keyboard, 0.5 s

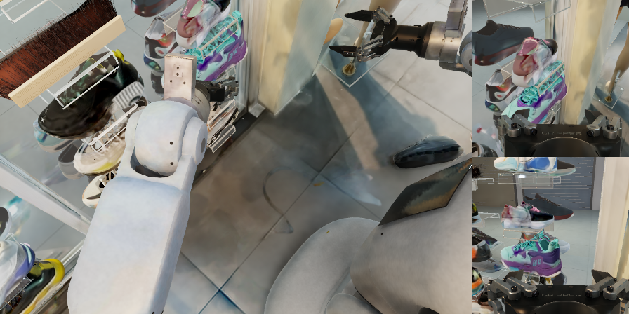R 226 609 590, -87 29 41, 43 1 90, 103. L -53 585 450, 12 59 80, 99 0 -15, 86. Camera 1355, 0 91 42, 100 0 0

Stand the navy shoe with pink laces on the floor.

L> d10 r32 w48 k4 e8 l1 x1
